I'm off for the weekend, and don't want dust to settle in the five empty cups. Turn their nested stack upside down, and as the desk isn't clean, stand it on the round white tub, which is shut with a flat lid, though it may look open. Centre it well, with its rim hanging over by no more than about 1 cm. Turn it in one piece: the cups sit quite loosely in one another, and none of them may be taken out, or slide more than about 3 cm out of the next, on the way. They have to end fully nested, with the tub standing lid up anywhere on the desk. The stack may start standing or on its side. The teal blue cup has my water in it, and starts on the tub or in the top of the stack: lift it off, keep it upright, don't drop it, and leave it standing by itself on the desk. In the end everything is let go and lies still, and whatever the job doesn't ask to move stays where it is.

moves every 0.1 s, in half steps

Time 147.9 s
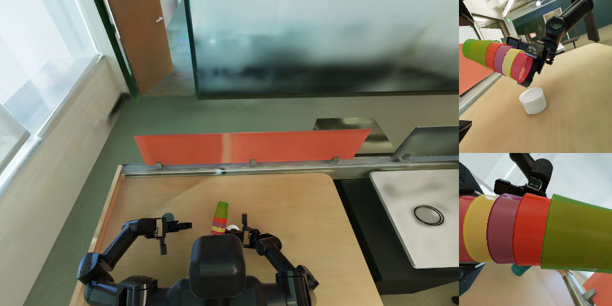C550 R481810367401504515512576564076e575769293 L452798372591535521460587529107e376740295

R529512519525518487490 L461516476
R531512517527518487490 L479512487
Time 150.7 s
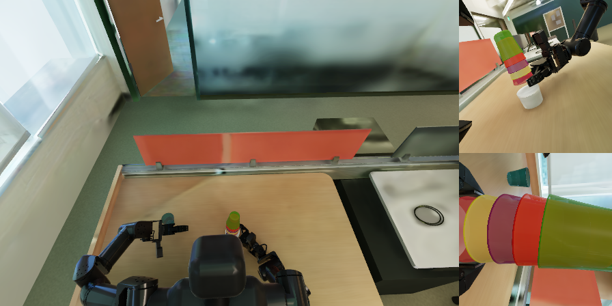C550 R502828382427508567568501574076e566773286 L448800370591536521460587529107e374739293

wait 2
R500506500
R498512500
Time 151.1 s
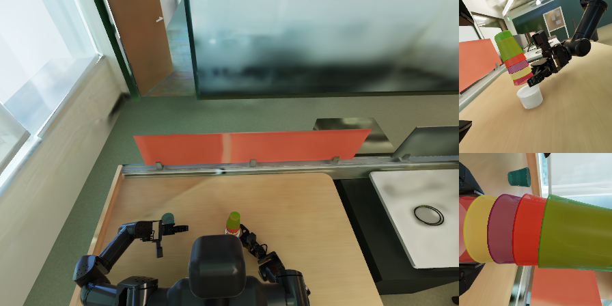C550 R503828382427508567568501574076e566773286 L448800370591536521460587529107e374739293

R496514502502500500490
R496512502
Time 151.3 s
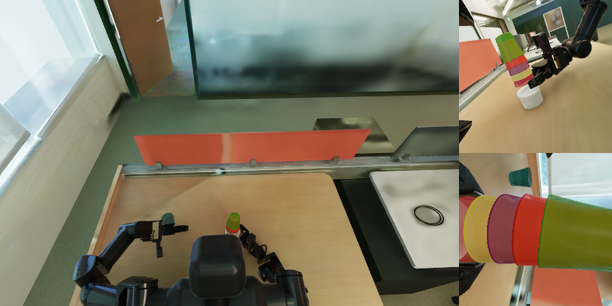C550 R502830382427507568568501574076e563774288 L448800370591536521460587529107e374739293

R496512504
R498512504
